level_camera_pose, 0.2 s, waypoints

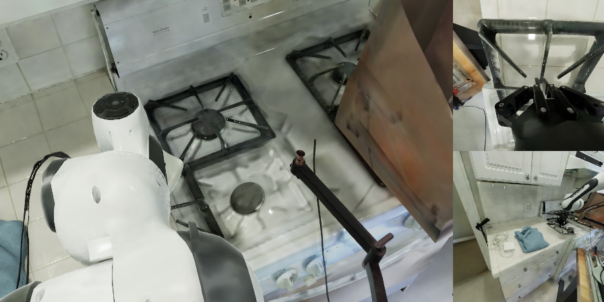R -163 949 478, 0 100 -3, -45 3 89, 9. Camera 1013, 0 83 55, 100 0 0
R459737369500600497455503589009

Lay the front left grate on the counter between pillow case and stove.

R452735367501600501457499590000
